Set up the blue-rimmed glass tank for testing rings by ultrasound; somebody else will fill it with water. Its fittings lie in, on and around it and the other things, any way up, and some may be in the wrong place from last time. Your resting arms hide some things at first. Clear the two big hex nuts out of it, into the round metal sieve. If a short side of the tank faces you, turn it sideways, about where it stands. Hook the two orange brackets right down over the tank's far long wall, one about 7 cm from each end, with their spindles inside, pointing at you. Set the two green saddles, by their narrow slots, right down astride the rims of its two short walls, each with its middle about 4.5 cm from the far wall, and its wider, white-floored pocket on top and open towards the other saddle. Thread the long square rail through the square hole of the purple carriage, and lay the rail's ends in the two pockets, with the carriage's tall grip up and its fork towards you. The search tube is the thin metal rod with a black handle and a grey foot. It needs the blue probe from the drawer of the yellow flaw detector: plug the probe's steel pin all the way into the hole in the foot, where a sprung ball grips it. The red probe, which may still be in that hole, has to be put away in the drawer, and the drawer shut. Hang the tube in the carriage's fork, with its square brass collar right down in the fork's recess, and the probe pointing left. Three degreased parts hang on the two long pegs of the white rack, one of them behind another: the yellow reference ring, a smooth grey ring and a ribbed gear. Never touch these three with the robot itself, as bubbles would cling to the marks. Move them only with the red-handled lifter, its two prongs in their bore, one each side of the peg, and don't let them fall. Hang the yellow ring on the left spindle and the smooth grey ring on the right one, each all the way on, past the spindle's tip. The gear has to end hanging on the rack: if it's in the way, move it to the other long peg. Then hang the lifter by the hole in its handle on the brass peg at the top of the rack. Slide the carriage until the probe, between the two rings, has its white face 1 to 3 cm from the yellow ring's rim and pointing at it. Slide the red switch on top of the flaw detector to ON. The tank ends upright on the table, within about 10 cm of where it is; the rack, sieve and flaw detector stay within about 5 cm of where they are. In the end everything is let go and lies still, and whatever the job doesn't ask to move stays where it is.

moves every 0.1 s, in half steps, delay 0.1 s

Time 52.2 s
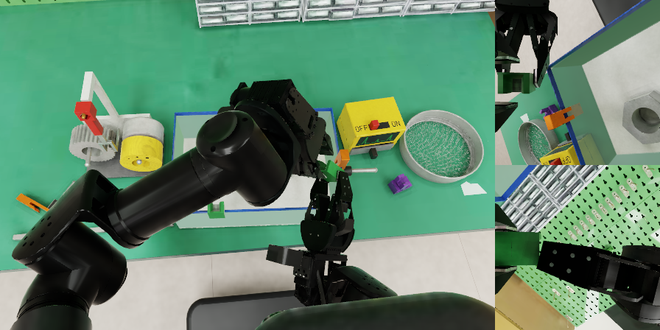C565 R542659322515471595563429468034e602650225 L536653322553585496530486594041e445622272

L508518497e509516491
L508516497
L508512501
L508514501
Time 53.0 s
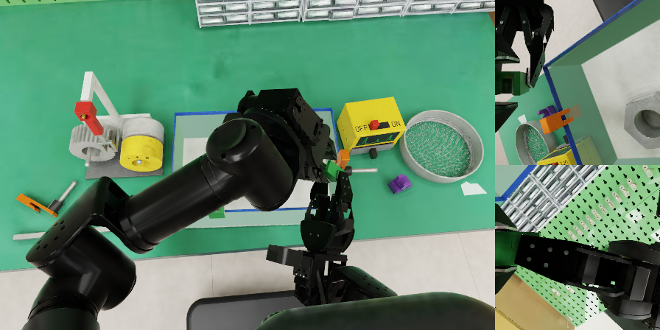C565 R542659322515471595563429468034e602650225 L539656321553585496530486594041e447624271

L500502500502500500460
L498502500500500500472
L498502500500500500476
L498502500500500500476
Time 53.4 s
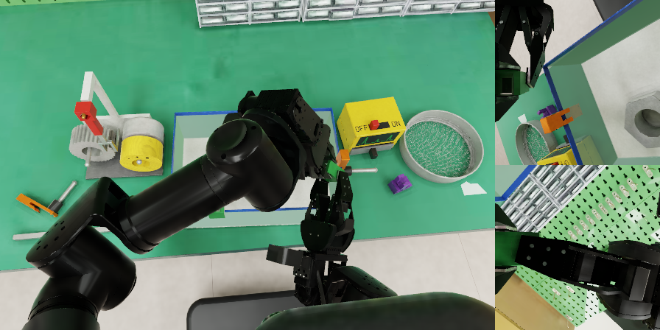C565 R542659322515471595563429468034e602650225 L539657321553585496530485594024e447625271

L498502500500500500476
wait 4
R500500500500500500516
R500500500500500500516
R500500500500500500514
hold
hold
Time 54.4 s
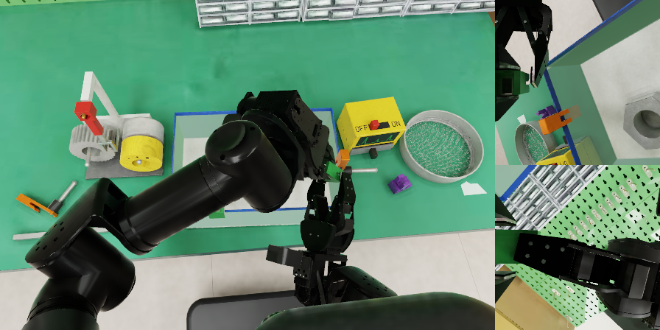C565 R542659322515471595563429468048e602650224 L538657321553585496530486594024e447625271

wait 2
R497510472
R492518445
R491522449
R493520453
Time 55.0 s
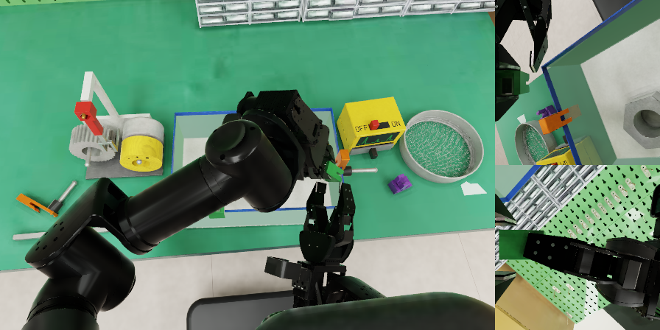C565 R541661315515471594563429468048e601650220 L538657321553585496530485594024e447625271

R492520445e489502447
R492518461e487502450 L477504512506510505490
R500516484 L453510523511520511490
R499506512490498503540 L432516533513520515490
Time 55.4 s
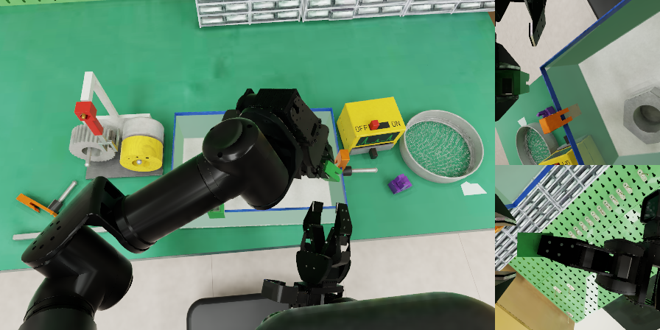C565 R540663308515470594564430468048e600651214 L534658323550587496538483591024e445623272

R493506525479496506540 L430516533513522515490
R496500520483496506540e497500492 L445512527509516511490
R493498525481496508527e495500493 L445512527509514511490
R491506531473496509516 L439514528513520513490
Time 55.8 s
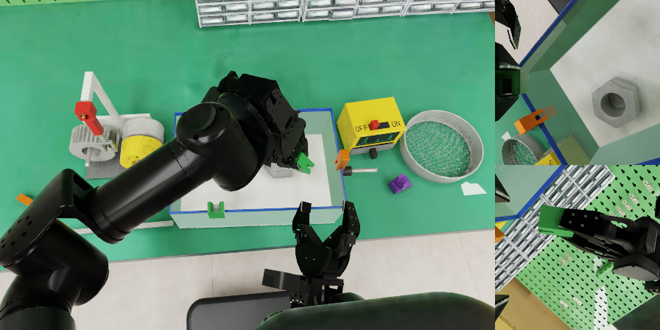C565 R538665313512485598568429481100e600651214 L523660328542591496552480583024e438619272

R493498525481498508506 L445512525509516511490
R493496529481496510500 L445510525509516511490
R490502537473494511500 L439514528513522513490
R495494530481498508500 L445512527509514511490
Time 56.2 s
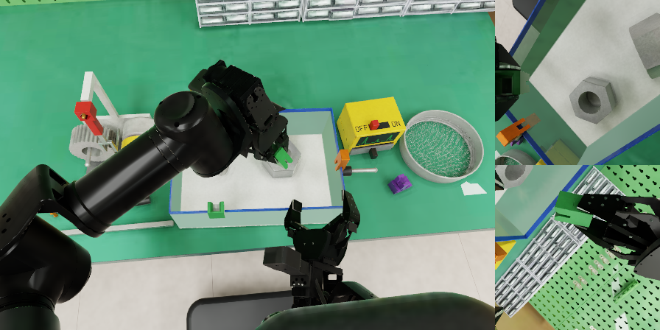C565 R536666320509504599573432496107e598651216 L512662333534594499566477572024e434615272

R493494529481498508500 L445512525509514513490
R488502535473494511500 L437512528513522515490
R493492531481496510500 L445510525509516511490
R493492531481498510500 L445510527509514511490
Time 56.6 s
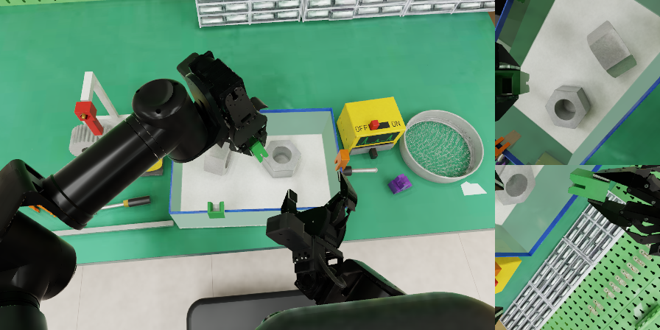C565 R535665326506520598577437508107e595653220 L502664338526597501576479561024e431611273

R488502535473496511500 L439514528513522513490
R493492531481496508500 L445512525509516511490e485470507
R493490533481496508500 L445510525509514511490e487468507
R488498535473496511500 L435510530513520515490
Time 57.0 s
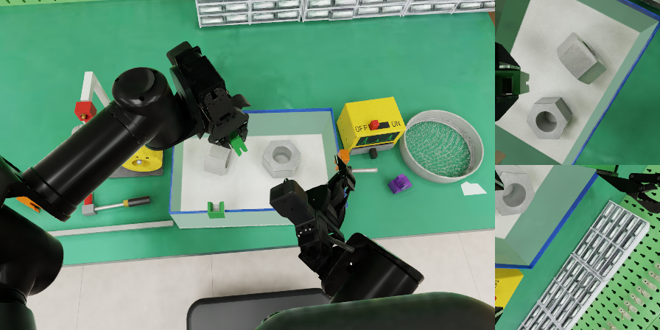C565 R532667331500538592580444523107e590654226 L492666343519598506586480548024e429607274

R491488533483498510500 L445510525509514511490
R491490533483498510500 L447510525509516511490
R488502535473494509500 L437512528511522513490
R493494533481496508500e482490558 L447508523509514511490
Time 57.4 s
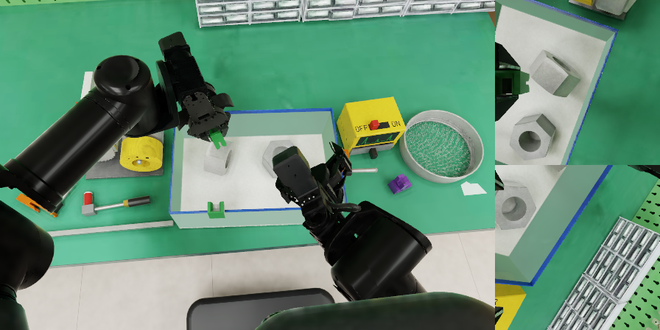C565 R530668337494554584583456535107e584653236 L480669349512599512593485533024e428603275

R494490536481498508500 L449508523509514511490
R494500540473496509500 L441512526511522513490e503474508
R492490537481498510500 L449508523509516511490
R495494534481498508500 L449506523509516511490
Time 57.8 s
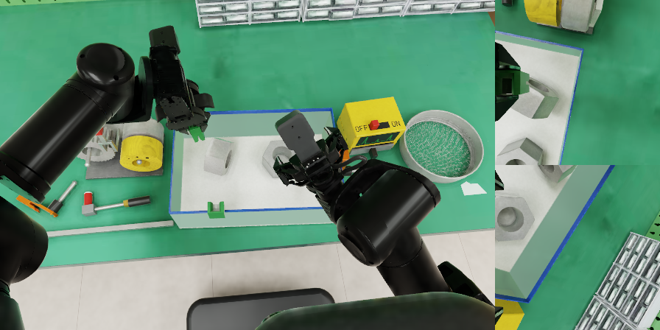C565 R527667344487565575584468543107e581649250 L470670354506598518597490521024e428599276

R496504538473496509500 L441512528511522513490
R504500539477498506500e528452581 L452508521509514511490
R506506543477498508500e515454568 L462504516507512509490
R496526538469494511500 L458508518507516509490
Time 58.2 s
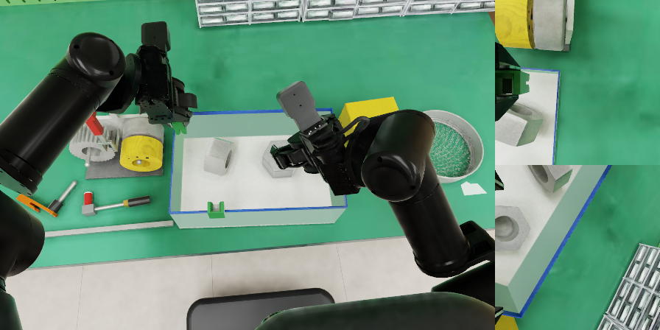C565 R525670350479578558584484552107e585641264 L459673359501597525600497505024e429596277

R497544528473496509500 L469504511503508506490
R499558514479498508500 L492500501
R502566502481498504500e532472523
R507566495488498501500e537478514
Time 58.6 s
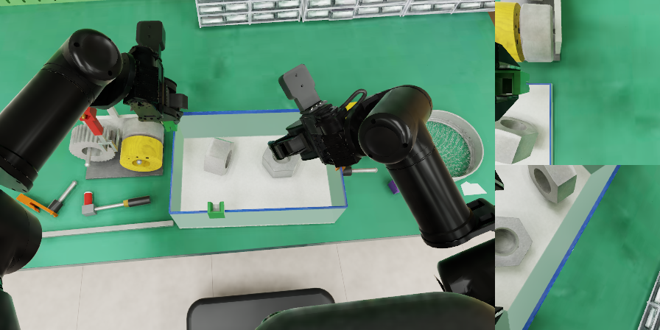C565 R522680352472584546583498555107e587637270 L456673360500596526600499503024e429595277

R515564491494498497500
R510560485
R506552484494500497500
R505536488
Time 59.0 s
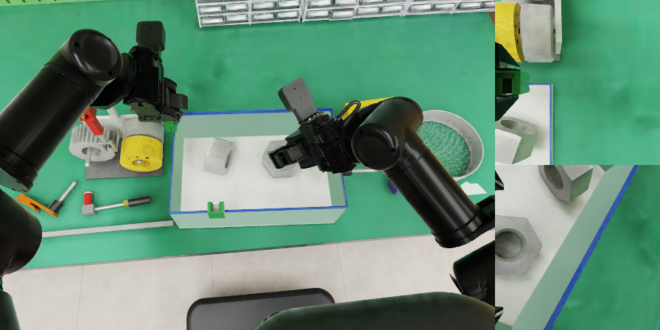C565 R523690350472586543583499556107e591635270 L456673360500597526600499503024e429595277

R503528490e514496499
R501526490e516494500
R511526493498500500500
R506520497
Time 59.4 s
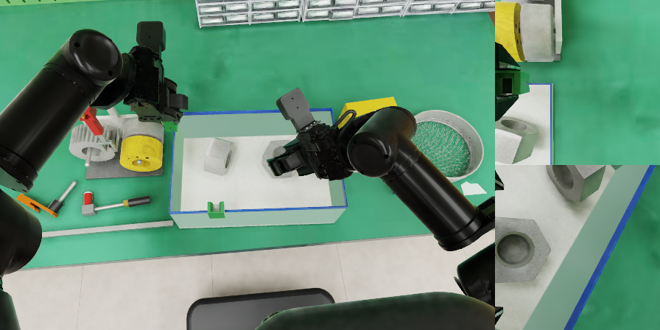C565 R523694349471586543583500556107e593635270 L457673360500597526600499503024e429595277

R507520495
R505522492
R505522492496500500500
R505520492
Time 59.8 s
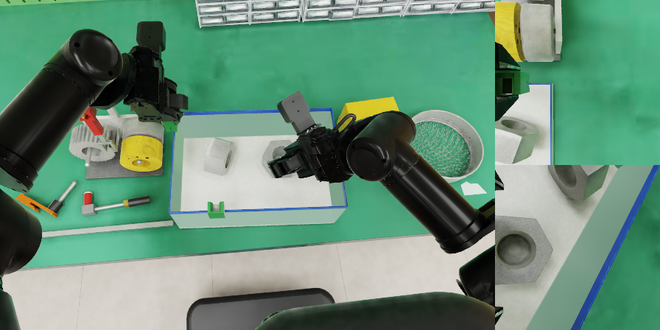C565 R523698348471586542583501556107e593635269 L457673360500597526600499503024e429595277

R505512494
R502508496
R502506496
R502504496
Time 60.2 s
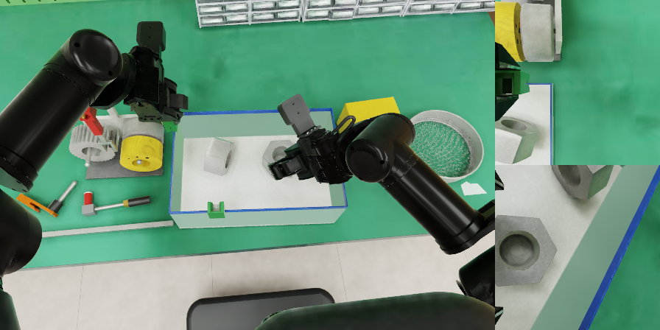C565 R523699348471586541583501556107e593635269 L457673360500597526600499503024e429595278

R502504496
R502504498
R502504498
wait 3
L502512500
L502522498498502500490
L502518498
L498514502
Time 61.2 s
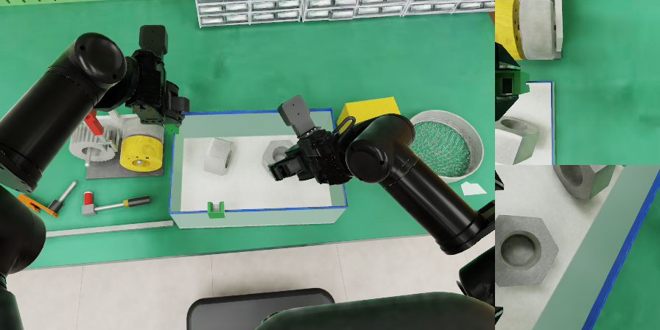C565 R524699348471586541583501556107e593636269 L457676359500597525600499502024e430595278

L498516502
L498514500
L500512502
L500512504
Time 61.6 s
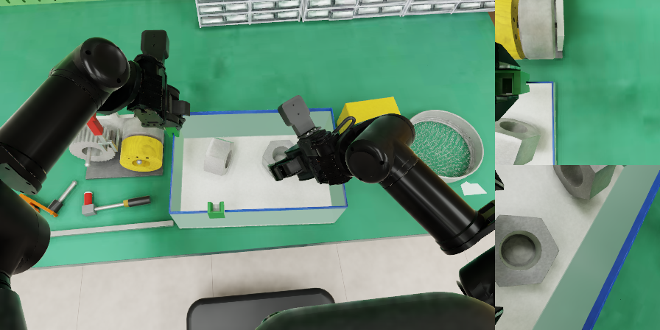C565 R524699348471587541583501556107e593636269 L457678359500597525600499502024e431596278

L500512502
L500512500
L500512502
L500508502
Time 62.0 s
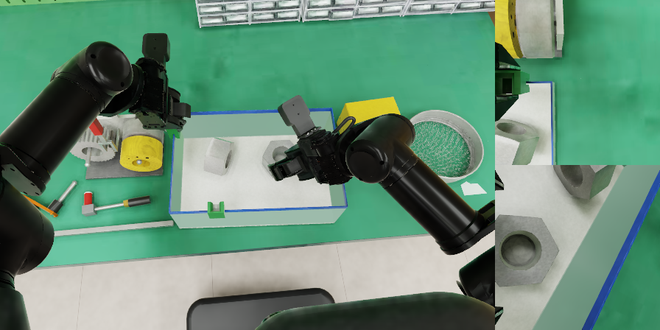C565 R524699348471587541583501556107e593636269 L457681359500597525600499502024e431597278

hold
hold
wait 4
R495524512 L500500500500498500520
R487548525500500498500 L500500500500498500520
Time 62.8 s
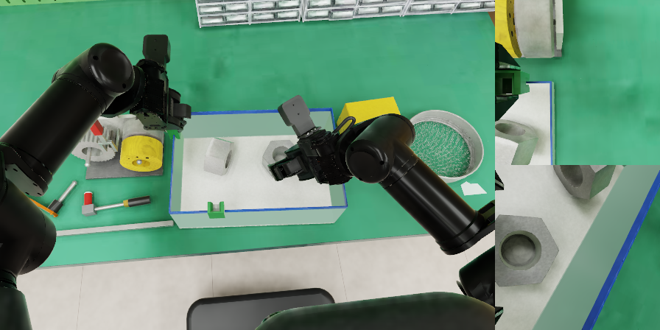C565 R524701349471586541583501556107e592635269 L457681360500597525600499503025e432598278

R484544520 L500500500500500500517
R482528516 L500498500500500498506
R486524517
R486524515
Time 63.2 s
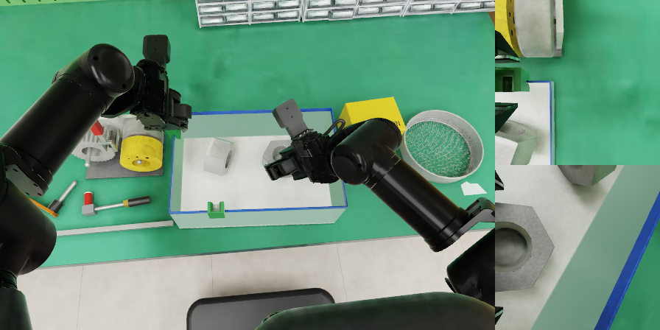C565 R522710353472587541583500556107e588635271 L457681360501597525600499503043e432598278

R489512507
R494500503
R496496504500498500460
R496496502500498500460
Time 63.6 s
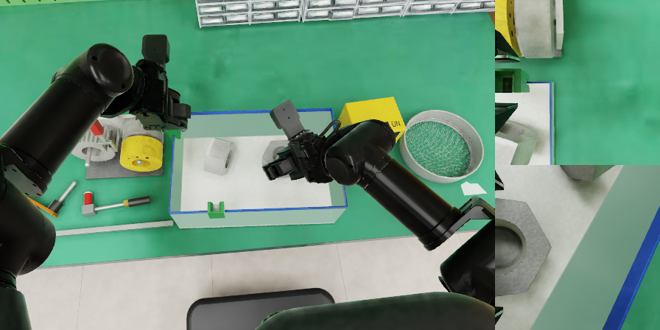C565 R521712353472587541583500556099e586635272 L457681360500597525600499503043e432598278

R496496502500500500460
R496496502500500500460
R496496502500500502460
R498496502500500500460
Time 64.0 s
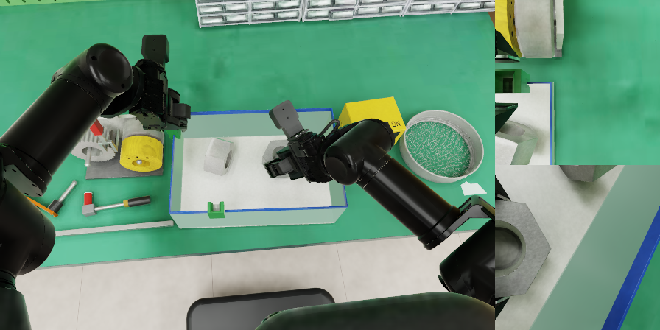C565 R521712353472587541583500556086e586635272 L457681360500597525600499503043e432598278

R498476502
R498458502
R497454506
R504468504
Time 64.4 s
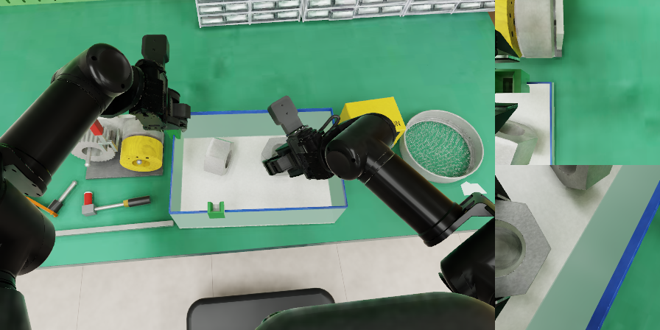C565 R520706353472587540583500556086e586634273 L457681360501597525600499503043e431598278

R504474502
R504478502
R504480504
R502482502
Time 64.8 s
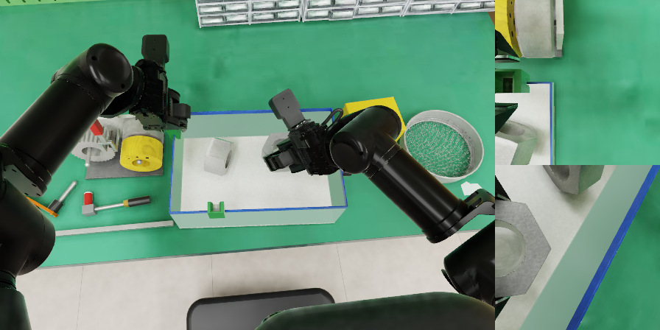C565 R520701353472587540583500556086e587633273 L457681360501597525600499503043e431598278

R502482502
R502484502
R504484502
R504488502
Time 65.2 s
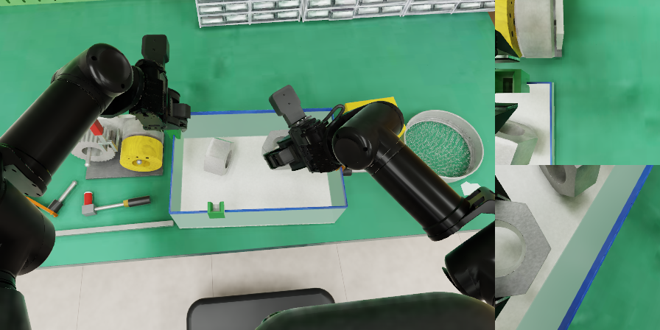C565 R520698353472587540583500556086e587633274 L457681360501597525600499503043e431598278

R502494502
hold
Re510494503
Re510494503
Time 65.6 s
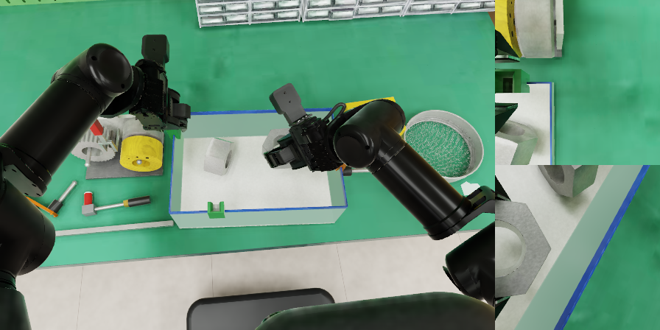C565 R519697353472587540583501556086e588632274 L457681360501597525600499503043e431598278

R508500503
R504502500
hold
hold
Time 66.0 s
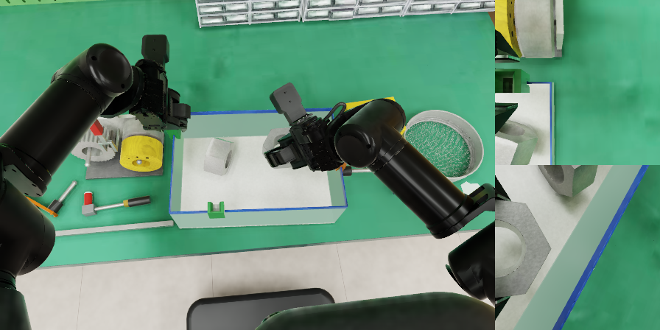C565 R520697354472587541583500556086e588632274 L457681360501597525600499503043e431598278

hold
hold
hold
hold
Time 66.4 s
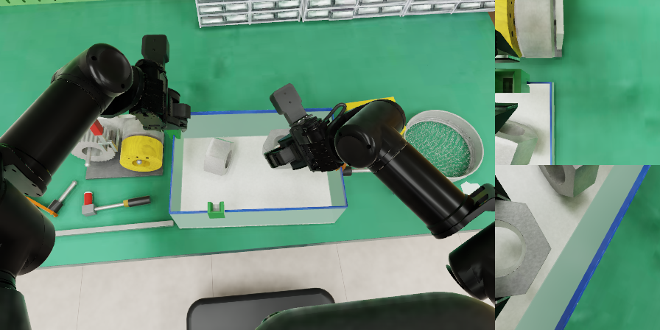C565 R520698353472587541583500556086e588631275 L457681360501597525600499503043e430597277

R515466508492506503490 L501468492
R529434511481512504490 L502438484
R530416523483516506490 L484440482502496504500
R520422518485514509490 L470462477501494510500
R521430514483512506490e501456534 L465474470501492510500
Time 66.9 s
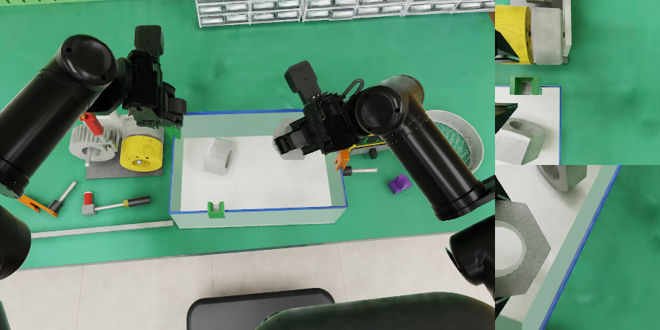C565 R527685355473591531588509547086e588626279 L453671355496597525600503506043e424595275

R513454511489506505490e509458527 L480484480501494506500
R522454516490508501490 L468502479501492508500
R529446509484510502490 L453512469501486514500
R523430514483512506490e501446530 L440518462500484516500
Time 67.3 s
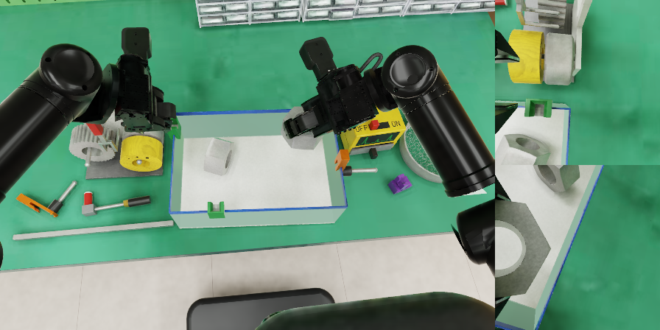C565 R532675356473594523590516540086e588619285 L446670350487596525598510514043e417596270

R513452511491508505490e512456521 L466514474499492508500
R529458513492508501490 L464516476501490508500
R539452508486510503490 L450518473503484510500
R541438514485510505490 L437524463503482510500
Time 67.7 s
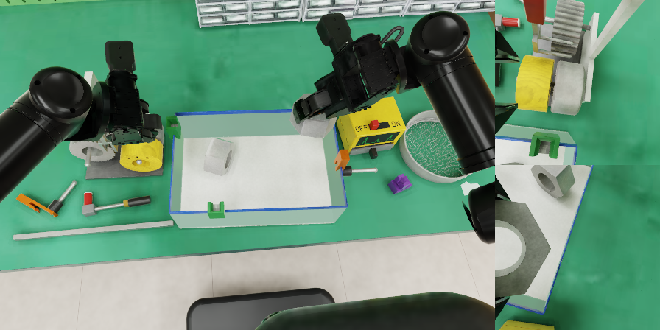C565 R537664358472595515592522532086e589610289 L436672345478594525596517523043e411597264

R525458511492506503490e512448517 L462516476501490508500
R531462509492506501490e519448514 L462516478501488506500
R552460507490508499490 L450520477505484507500
R561450514490510501490 L435526469505480509500
